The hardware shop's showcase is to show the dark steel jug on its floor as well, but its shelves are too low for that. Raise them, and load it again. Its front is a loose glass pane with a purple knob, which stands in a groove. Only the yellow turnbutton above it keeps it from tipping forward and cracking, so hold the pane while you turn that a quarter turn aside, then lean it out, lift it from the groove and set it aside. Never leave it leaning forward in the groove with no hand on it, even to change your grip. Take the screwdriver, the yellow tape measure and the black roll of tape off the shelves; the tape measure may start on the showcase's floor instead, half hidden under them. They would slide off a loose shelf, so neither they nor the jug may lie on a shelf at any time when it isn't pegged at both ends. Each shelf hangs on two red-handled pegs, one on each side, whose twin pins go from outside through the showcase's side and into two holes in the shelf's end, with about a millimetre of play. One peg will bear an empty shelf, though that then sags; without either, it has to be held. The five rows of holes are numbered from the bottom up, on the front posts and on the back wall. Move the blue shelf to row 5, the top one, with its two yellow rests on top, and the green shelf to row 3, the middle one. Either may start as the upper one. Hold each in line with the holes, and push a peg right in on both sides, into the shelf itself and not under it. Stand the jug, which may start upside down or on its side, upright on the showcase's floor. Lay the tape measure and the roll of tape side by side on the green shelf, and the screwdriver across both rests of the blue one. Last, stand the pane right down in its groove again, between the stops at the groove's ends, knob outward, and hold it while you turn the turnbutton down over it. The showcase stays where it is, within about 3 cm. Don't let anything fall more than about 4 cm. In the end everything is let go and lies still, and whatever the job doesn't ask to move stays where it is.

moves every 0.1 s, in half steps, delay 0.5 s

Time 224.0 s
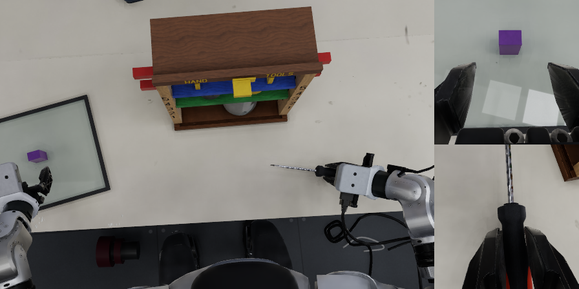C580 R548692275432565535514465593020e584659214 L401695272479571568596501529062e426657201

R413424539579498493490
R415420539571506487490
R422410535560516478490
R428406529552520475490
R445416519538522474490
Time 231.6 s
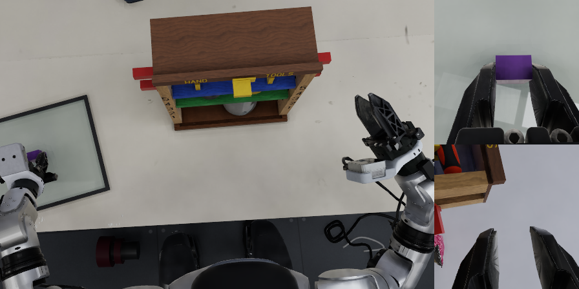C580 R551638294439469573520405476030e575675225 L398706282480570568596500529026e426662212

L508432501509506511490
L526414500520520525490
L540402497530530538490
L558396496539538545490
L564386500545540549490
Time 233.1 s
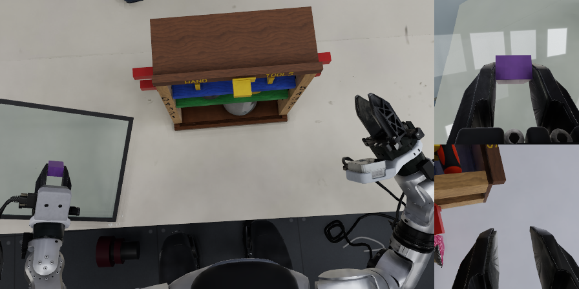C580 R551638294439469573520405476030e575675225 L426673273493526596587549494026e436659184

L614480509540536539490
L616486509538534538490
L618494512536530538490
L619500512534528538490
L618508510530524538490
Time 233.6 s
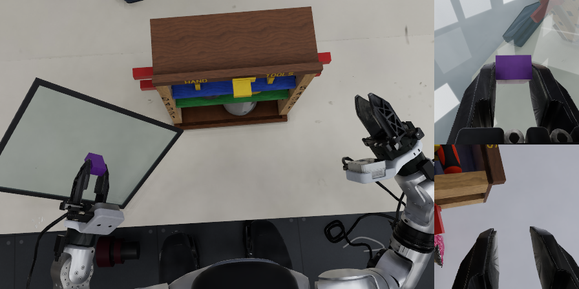C580 R551638294439469573520405476030e575675225 L448664274519499598563577489026e439664184

L620512508526522538490
L622514506524520536490e535560554
L622516506522518535490e547562555
L624518504520516535490
L626522502518516537490
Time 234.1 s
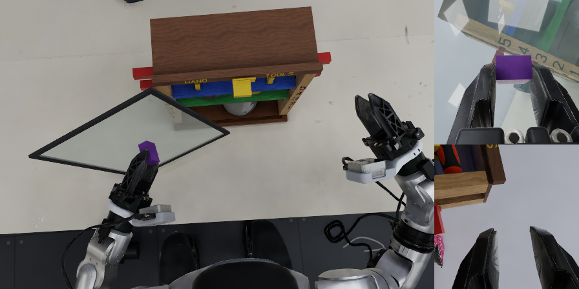C580 R551638294439469573520405476030e575675225 L473664278544484589533594500026e439674194

L596518508512514525490
L563516516509510513490
L531512524504506502490
L518506527502506496490
L513498523505506492490
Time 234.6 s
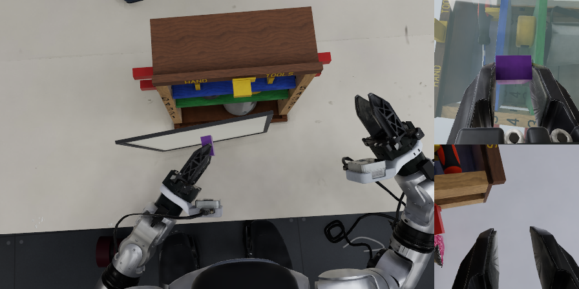C580 R551638294439469573520405476030e575675225 L496667281558486580507599512026e445684206

L511494519505506490490
L509488511505504490490
L510484505505504490490
L512480499505504490490
L512478497505504490490
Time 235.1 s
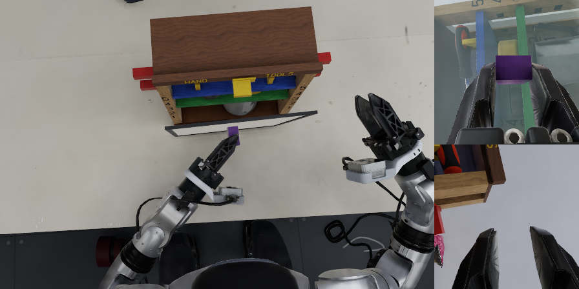C580 R551638294439469573520405476030e575675225 L505674288563492577494599515026e449688216

L512478495505504492490
L512478495505504492490
L512478495505504492490
L512478493505504490490
L510482493505504492490
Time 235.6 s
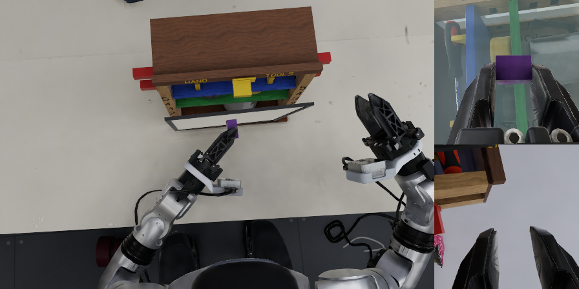C580 R551638294439469573520405476030e575675225 L505675290563492577495599515026e450688218

L508486495504504494490
L504492498
L502496498
hold
hold
hold
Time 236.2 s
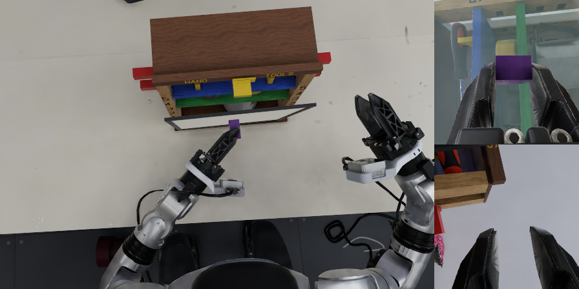C580 R551638294439469573520405476030e575675225 L506673290564489576498599516026e450688218

hold
R489472509503474508506 L500504506
R481446521505450516506 L497506512
R482436525505436522500 L497508518
R491448521498436526500 L497510520498502502490
R501464510492446526500 L495506516
R506476502488454525500 L495506510
R513496481476468525500 L496508502
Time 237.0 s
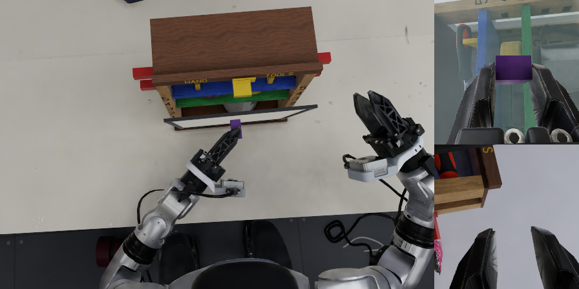C580 R549633296431465563526406476035e576671230 L506673290564487576499598518026e450688219

R519504461468476524500 L498510498
R505516446467492516500 L498514498
R492508441473506510500 L498520500
R474508442482518499500 L498520502
R461504445491522491500 L498518504
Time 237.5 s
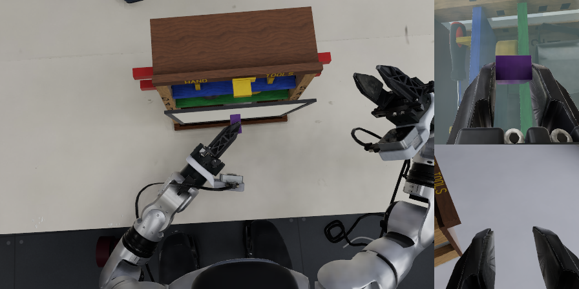C580 R548625298419453535549413496035e579660242 L506674292565488575499599517026e450688221

R447504453501528482500 L498514500
R439506456508532476500 L498514498
R430510467520536469500 L498510496
R427514477528536466500 L500510496
R431518490536532462500 L500512498
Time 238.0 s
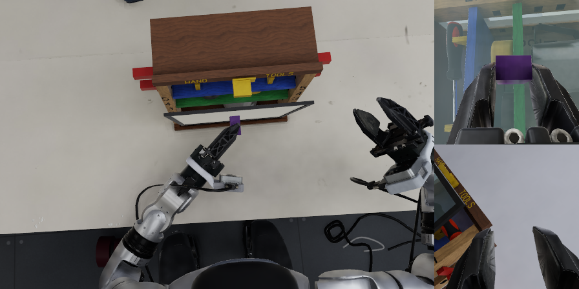C580 R548633287425460553555418517035e585659223 L506676292565487575500599517026e450688220

R436524498536528464500 L500512500
R446526505538524466500 L498512502
R451528509538522468500 L498512502
R459526511538518470500 L498510502
R463524510536516472500 L498508502
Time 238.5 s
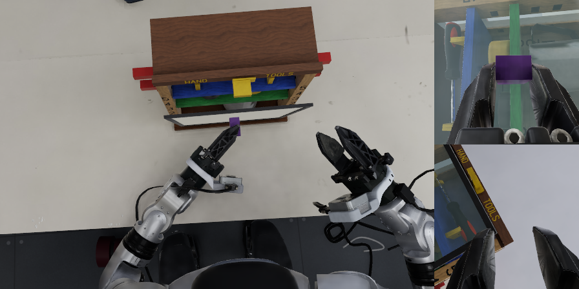C580 R533636280432467566539408495035e584661212 L506677291565487575500598518026e450688220

R469522508530512476500 L500508500
R475518508525510480500 L500506500
R484512505517508485500 L500506500
R490508503513506491500e484522503 L498506502
R496504502506504494500e486518499 L500506502
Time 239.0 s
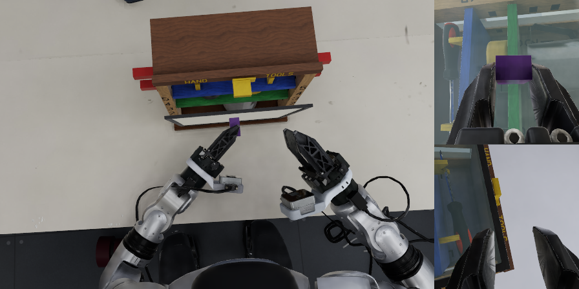C580 R521641281433463564515408464035e581667217 L506677292565487575500598518026e450688220

R496502502504502496500 L500506500
L500504500
L498504502
hold
hold
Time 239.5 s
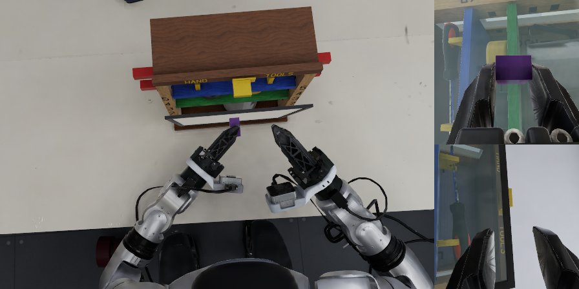C580 R518644282433462564505412453035e578671220 L506677291565487575499598518026e450688220

hold
hold
L500500506496500500490
L499498512490500499490
L497498514488500499490
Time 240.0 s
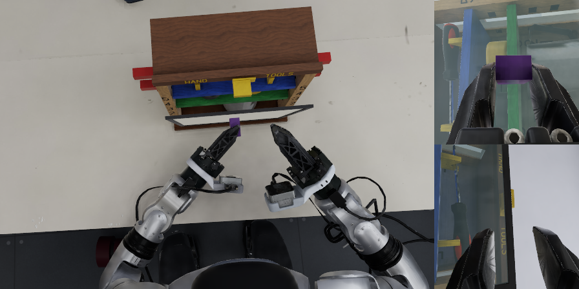C580 R518644282433463564504412453035e577673220 L506677291565487575499598518026e450688220

L495498516486498499490
R492494507 L495498516486498499490
R483488515 L495498516486498499490
R474486526 L495498516486498499490
R470490534 L495498516486498499490
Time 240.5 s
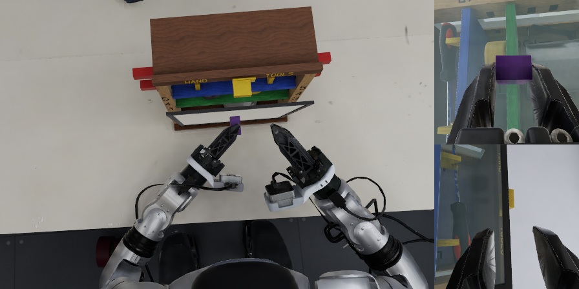C580 R518644282433463564504412452035e577673221 L506677293566490575499599514026e450688221

R468490538e464522556 L495500512488498499490
R467490540e462518554 L495500510490500499490
R472492534 L497500508494500500490
R474496528 L498500506
R480498527 L498500504
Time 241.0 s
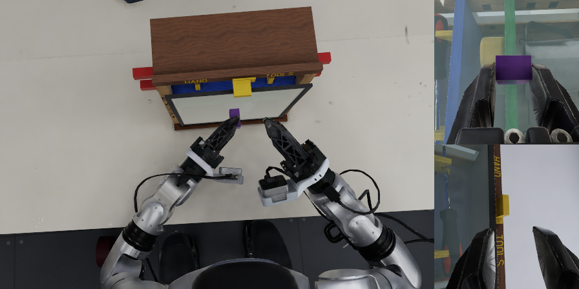C580 R513640286432461562505413450035e574675228 L506676296565497576500600505026e450688224

R480494525 L498502504
R484496523 L498502502
R487496519
R493498516
R495496510 L498500502
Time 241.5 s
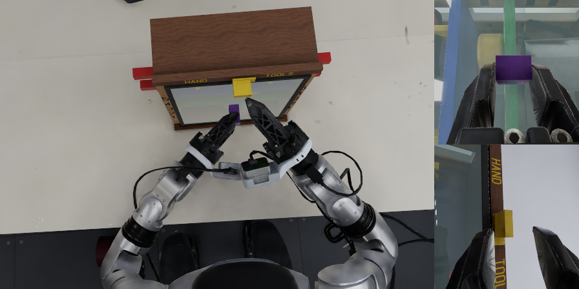C580 R506637292432462563504413452035e567678238 L506676297565499576500600501026e450687226

R500498506 L498502502
R500498504
R502498504
R502498504
R502498504
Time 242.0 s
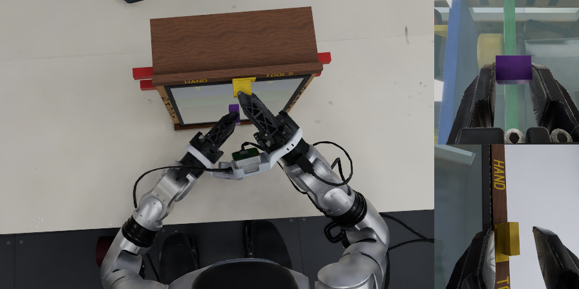C580 R503636295432463563504412452035e565678243 L506676297565499576500600501026e450687226

hold
hold
hold
hold
R500498500502500502495
R500498500502500500495
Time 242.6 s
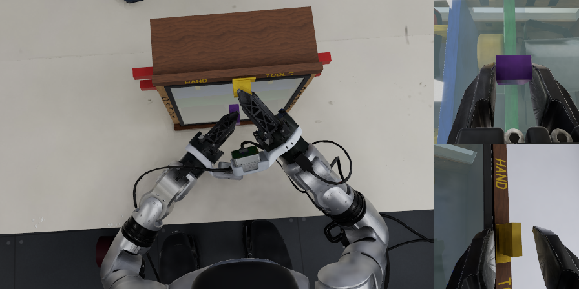C580 R503636296432463564504412453035e564677243 L506676297565499576500600501026e450687226

R500500500500500500490
R500500498500500500490
R500502498500500500490
R500500498500500500490
R500498498500500500490
R500496498502498502492
R500496498484490523495
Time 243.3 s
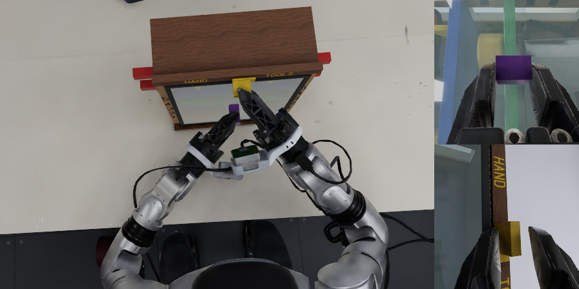C580 R503636296433462564504412452023e564677243 L506676297565499576500600501026e450687226

R500496498467482546495
R500498498452476561505
R498498496448474565500
R498498496450472567505
R498498498450470567500
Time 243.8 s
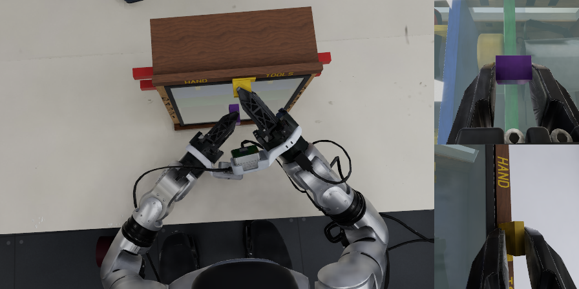C580 R503636296433463564506411454016e562679242 L506676297565499576500600501026e450687226

R500498498453468569505
R500500496453466571500
R498498496455466571505
R498498496457466571500
R496498496461464572500
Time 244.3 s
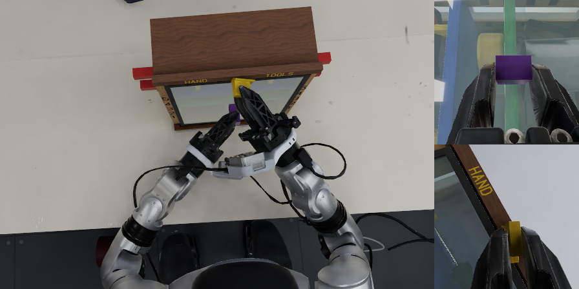C580 R504636296442456569555417494011e553685238 L506676297565499576500600501026e451687226

R496498494475474546505e469504482 Le500500500
R494498494477474547500
R494498494486482531505e487502491 Le500500500
R494498494484480535500
R492498494491488521500e500500496 Le500500500
